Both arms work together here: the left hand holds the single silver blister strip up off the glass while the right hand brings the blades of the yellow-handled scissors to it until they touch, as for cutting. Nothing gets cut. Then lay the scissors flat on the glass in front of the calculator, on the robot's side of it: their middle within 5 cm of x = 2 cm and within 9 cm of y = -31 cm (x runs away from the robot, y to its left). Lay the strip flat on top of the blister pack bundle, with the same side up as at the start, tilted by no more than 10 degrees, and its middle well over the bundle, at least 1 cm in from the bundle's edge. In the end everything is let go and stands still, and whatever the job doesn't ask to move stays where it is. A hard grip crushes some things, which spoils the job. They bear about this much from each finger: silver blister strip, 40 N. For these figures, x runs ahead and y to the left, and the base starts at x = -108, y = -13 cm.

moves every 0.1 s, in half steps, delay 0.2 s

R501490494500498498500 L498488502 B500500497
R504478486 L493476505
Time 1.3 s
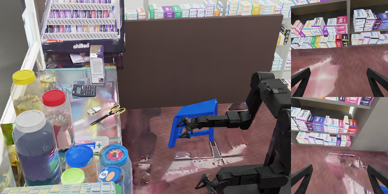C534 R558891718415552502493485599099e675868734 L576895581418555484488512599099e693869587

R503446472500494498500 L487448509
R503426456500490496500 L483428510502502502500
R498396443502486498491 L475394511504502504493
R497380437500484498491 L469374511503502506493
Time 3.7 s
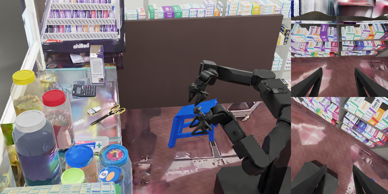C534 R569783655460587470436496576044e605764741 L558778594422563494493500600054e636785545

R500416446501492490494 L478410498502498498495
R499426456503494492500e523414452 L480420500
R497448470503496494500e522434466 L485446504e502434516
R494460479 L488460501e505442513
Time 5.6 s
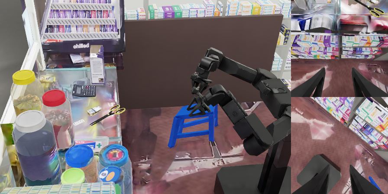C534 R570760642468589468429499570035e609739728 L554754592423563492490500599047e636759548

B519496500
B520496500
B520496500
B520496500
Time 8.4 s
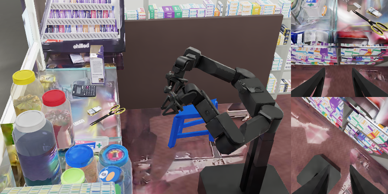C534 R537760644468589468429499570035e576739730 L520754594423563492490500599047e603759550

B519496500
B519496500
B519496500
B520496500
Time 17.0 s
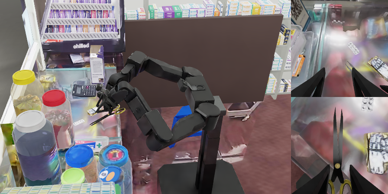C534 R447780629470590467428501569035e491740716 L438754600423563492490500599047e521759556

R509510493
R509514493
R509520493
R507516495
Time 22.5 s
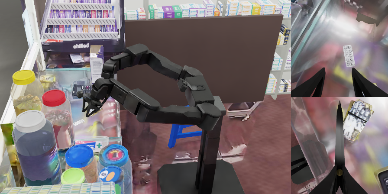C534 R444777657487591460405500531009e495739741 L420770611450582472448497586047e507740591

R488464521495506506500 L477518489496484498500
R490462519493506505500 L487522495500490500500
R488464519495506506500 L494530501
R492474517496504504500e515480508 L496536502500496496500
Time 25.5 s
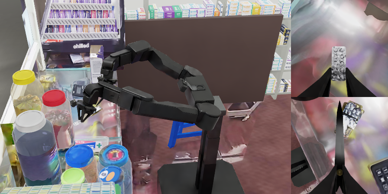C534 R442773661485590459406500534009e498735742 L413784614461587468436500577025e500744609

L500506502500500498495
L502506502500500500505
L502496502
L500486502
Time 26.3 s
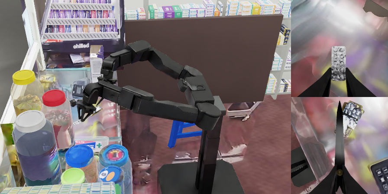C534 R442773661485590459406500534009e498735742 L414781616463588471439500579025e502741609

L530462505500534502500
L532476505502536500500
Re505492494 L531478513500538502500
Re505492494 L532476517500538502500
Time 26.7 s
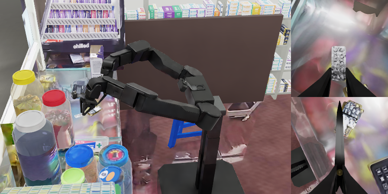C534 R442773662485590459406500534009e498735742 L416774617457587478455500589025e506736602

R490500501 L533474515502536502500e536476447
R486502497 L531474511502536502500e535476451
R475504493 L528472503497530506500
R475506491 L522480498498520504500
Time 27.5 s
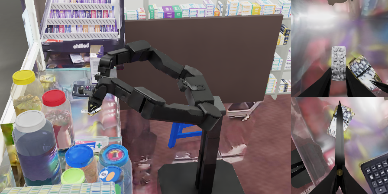C534 R437771663483589458406499535009e498734740 L425772622452588498496500600025e514732585

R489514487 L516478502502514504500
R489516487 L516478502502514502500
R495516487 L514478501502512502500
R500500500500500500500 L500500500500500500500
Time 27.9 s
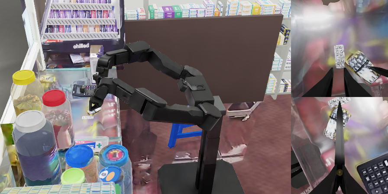C534 R435771662483589459407499536009e497734738 L427771623452587503506500600018e515732582

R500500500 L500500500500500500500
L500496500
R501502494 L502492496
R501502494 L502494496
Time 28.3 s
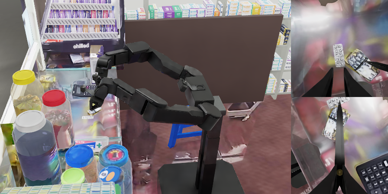C534 R435771663484590459407499536009e497735738 L427770623452587504508500600018e516732581

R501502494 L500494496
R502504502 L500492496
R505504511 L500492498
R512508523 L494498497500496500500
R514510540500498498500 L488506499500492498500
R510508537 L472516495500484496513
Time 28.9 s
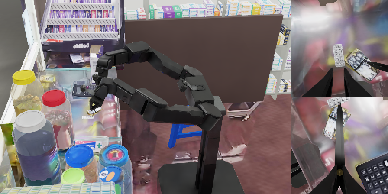C534 R436772664484590459406499535009e497735739 L427770623452587504508500600018e515733582

R508504523 L464524498501482494513
R509504509 L468528499499486492507
R508504505 L479526494500488496506e485502531
R503502506 L485520490500490498505
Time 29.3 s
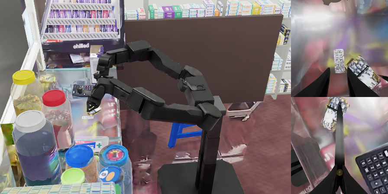C534 R437773668485590458406500535009e498736744 L422774623455589500499500600030e513733586

R501500506 L489516489496492500500
R501500506 L488510495498494502500
R502498504 L490512497
L494514497
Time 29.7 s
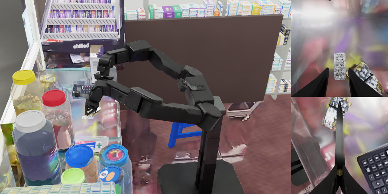C534 R437773669485590458406500535009e498736744 L421777623456590499495498600034e511734589

L494516495
L496518496
L498518496
L498510496
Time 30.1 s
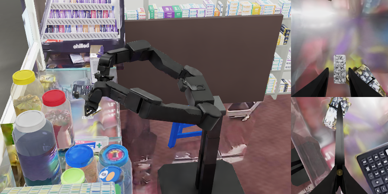C534 R437772669485590458406500535009e499735744 L419779623456590499494498600034e510735590

L500506498
L500504498
L500504498
L500504498
L500504498
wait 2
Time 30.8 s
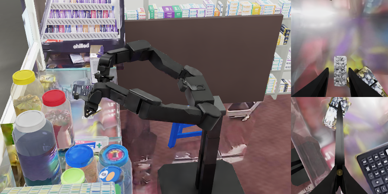C534 R437773669485590459406500535009e499735744 L419780622456590498493499600034e509736590

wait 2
L500506502
L499510506500500498500
L499516506
L498516504
L500514504
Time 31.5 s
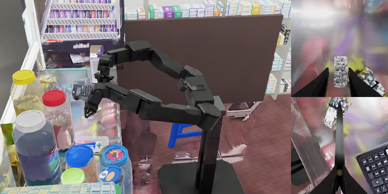C534 R437773669485590459406500535009e499735744 L419781622456590498493499600034e509736590

L500512504
L501512506
L502514504
L502510504
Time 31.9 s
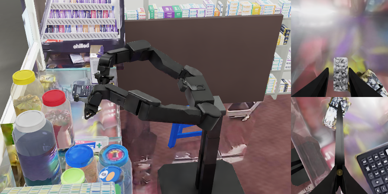C534 R437773669485590459406500535009e499735744 L419784622456590498493499600034e509737590

L502506502
L502506502
L502506504
L502506504
L502506502
L502506502
L502506504
L502506502
L502506502
L500506502
L500504502
L500504500
L500504500
L500504500
L500506502
L500508502
L500508500498500498495
L500508500498500498495
L500508500500500498491
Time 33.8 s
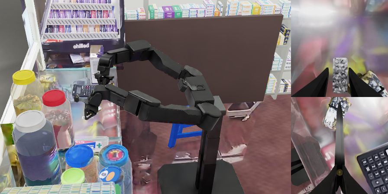C534 R437773669485590459406500535009e499735744 L419784622456590497493499600034e508738590

L500508500500500498491
L500508502500500498491
L500508504500500498491
L500508504500500498495
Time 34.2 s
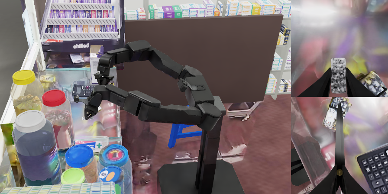C534 R437773669485590459406500534009e498735744 L419784622456590497492500600025e509738589

L500508504500500498495
L500508504500500498495
L500508504500500498505
L500508504
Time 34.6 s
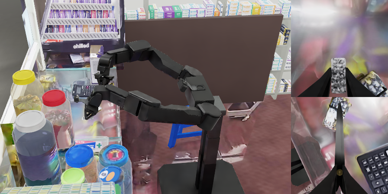C534 R437773669485590459406500534009e498735744 L419784622456590497492500600025e509738589

L502508504
L500508504
L500508504
L500508504
L500508504
L500508504
L502508504
L502508504
L502508504
L502508504
L500508504
L500508504
L500498502
L500486502
R495504491 L502464500500504498500
R490504485 L502446500500508500500
R492506485 L498444496
R487510474 L497440490499502508500
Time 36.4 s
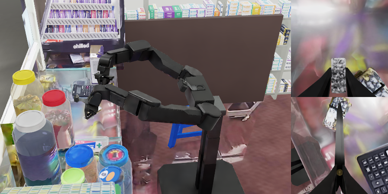C534 R437772669485590458406500534009e498735744 L420784623459591499497500600025e509737590

R485514466 L499440492499508506500
R484516464 L499444488499506506500
R485520470 L497448486501502506500
R484518478 L499450490501504506500
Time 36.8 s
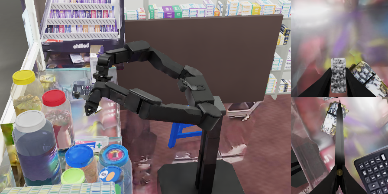C534 R435771666484589458406499534009e498735741 L421780625460592502504500600025e510735590

R488516483 L497454488501502508500
R490516481 L497454486501500506500
R492518479 L499454486501500506500e518476500
R491518475 L497450488501500508500
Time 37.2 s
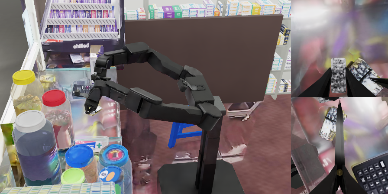C534 R432772663483589458406499535009e496736736 L422777625461592503510501600025e511734590

R492518479 L498452484499498508500
R495518485 L495464485501496506500
R497516492 L495470485501496506500
R499516492 L495470485501496506500
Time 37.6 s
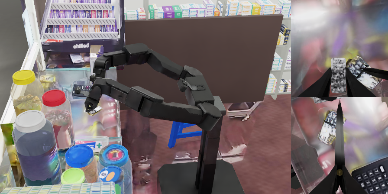C534 R431772661484589458406499535009e495736734 L422775625460592505512500599025e512732590

R499516492 L495470485499496506500
R499516492 L495470485499496506500
R499514492 L497474488
R501506492 L499486492
R500502496 L498496496
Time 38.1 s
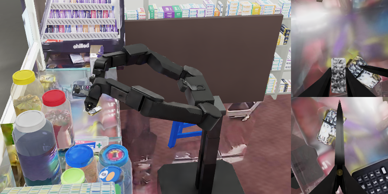C534 R431774661485590459406500535009e495737734 L422771624458591505511500599025e512731589

hold
hold
hold
hold
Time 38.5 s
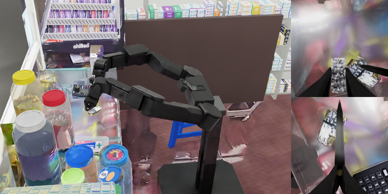C534 R431774660485590459406500534009e494737733 L421771623458591504510500599025e513731589

R499502492
R496504483
R491504467
R488504459
R491502467
R491498475
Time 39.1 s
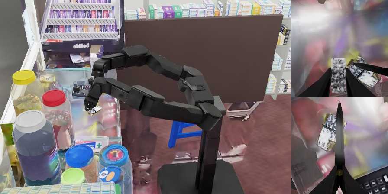C534 R429775655485590459406500534009e493738728 L421771623458591504510500599025e513731589

R490496485
R490496481
R496498481
R497490488
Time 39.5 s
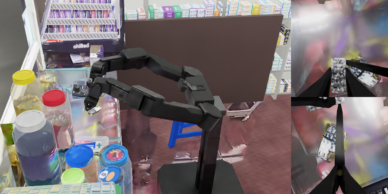C534 R428775651484590459406499535009e492738723 L421771623458591504510500600025e513731589

R498484496
R498480500
R500478498
R502482496
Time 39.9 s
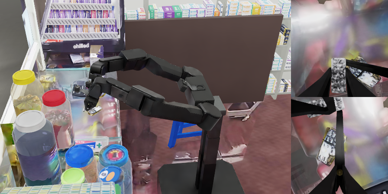C534 R427774650484590460406499535009e492738719 L421771623458591504510500600025e513731589

R505486494
R504488496
R504488496
R504488496
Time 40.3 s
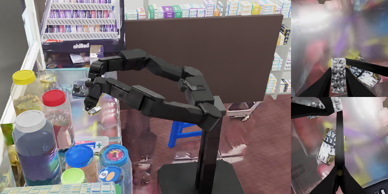C534 R426773650485590460406500535009e492738719 L421771623458591504510500600025e513731589

R504488496
R502490498
R502490498
R502492498
R502494498
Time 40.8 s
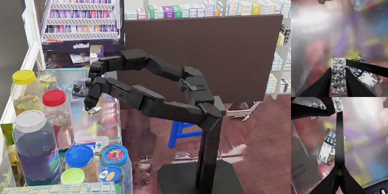C534 R427773649485590459406500535009e492738719 L421770623458590504510500600025e513731589

L500504500
hold
hold
hold
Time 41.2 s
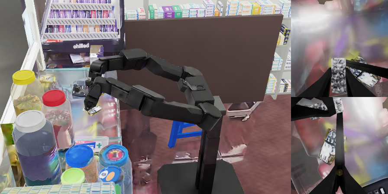C534 R427772650485590459406500535009e493738719 L421770623458590504510500600025e513731589

R501508506
R503516512
R514522542
R516526574
R507520571
R511518566504498500500
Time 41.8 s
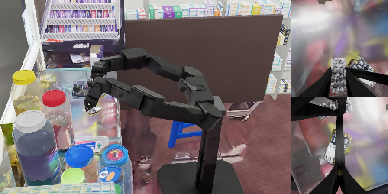C534 R430773650486589457405501532009e493738723 L421770623458590504510500600025e513731589

R526518563504492500500
R535518574504490498500
R527514589504494500500
R528516583502494500500
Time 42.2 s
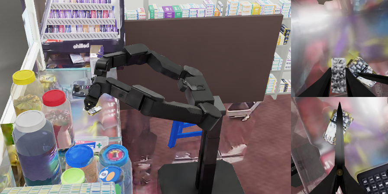C534 R435774664487589456404500529009e496737738 L421770623458590504510500599025e513731590

R531518574504492498500
R519518550504494498500
R514524542
R516530540502496500500
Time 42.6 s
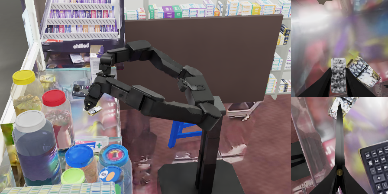C534 R440774676489589456403500524009e500738751 L421770623458590504510500599025e513731589

R515532548
R508530543504500498500e513502528
R503536526e507500511
R499534514
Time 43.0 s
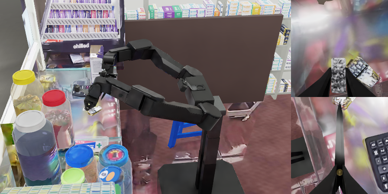C534 R443777681490589456402499521009e502739756 L421770624458590504510500599025e513731590

R501532512
R499534514
R498536516
R496538518
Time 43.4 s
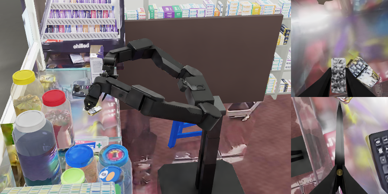C534 R444779681490589456402499520009e502738757 L421770624458590504510500599025e513731590

R496542520
R496540518503504494500
R496538518503504494500
R496532516
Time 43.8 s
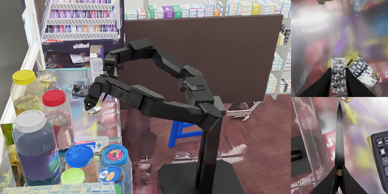C534 R444780681489589456402498519009e502739757 L421770624458590504510500599025e513731590

R496530518502502496524
R496530518502502496524
R496530518502504496515
R497524514
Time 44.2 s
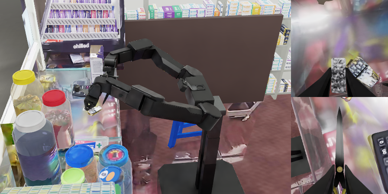C534 R444781681490589456402498520024e502739757 L421770624458590504510500599025e513731590

R499514506
R500506502
R500504502
hold
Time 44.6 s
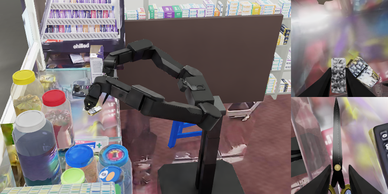C534 R444784683490590457402500521031e502740758 L421770624458590504510500599025e513731590

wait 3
R500494500
R500486500
R502458500 L502502504500498500500
R504434500 L501502506500494500500
R520418500 L505504513500490500500
R540416504497500506500 L506506517500486500500
R546432503 L507506527500490500500
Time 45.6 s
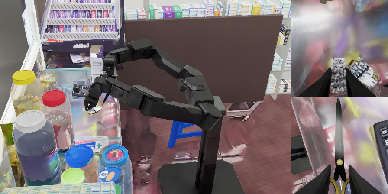C534 R445779685492591458402502522031e504738759 L421770622457590502503499600025e513731590

R550444505496496504500 L512506539500484500500
R554446506 L514504542500474500500
R546450505 L517504552498476500500
R532458499497498506500 L517506552498474500500
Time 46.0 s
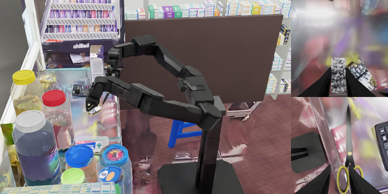C534 R453771687492591458402502522031e508734762 L422772624457590496488498599025e512730594

R521474494e520478500 L515510546498472500500
R513478495e515478495 L512510543498474500500
R504480498 L505506529500486500500
R505484494 L501512514502494500500e489514509
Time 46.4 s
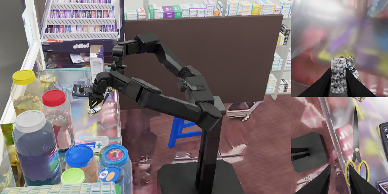C534 R457767688492590458402501521031e512732765 L426774633460591486467500594025e510729604

R503484494 L502518504502492500500
R505484492 L503524508504494498500
R503488494 L503526510
R502492496 L503520512502498498500
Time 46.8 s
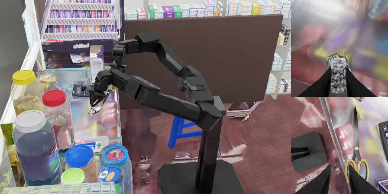C534 R458766688491590458402501522031e513731765 L426775636459590482461501592025e508730609

L505518511
L503520510
Re505490494 L505522511
Re505490494 L505518511
